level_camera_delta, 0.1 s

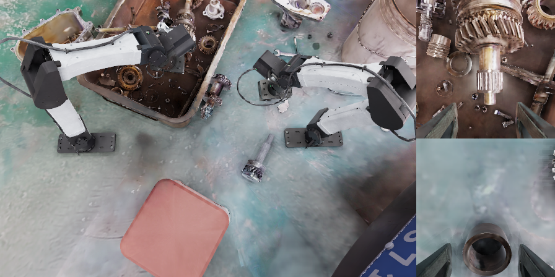R 218 867 410, -2 98 22, 99 -1 11, 59. L -127 770 480, 4 89 46, 99 2 -11, 54. Camera 894, -1 96 27, 100 1 0

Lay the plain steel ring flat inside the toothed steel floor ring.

R500500501501501501493 L500500500500500500501
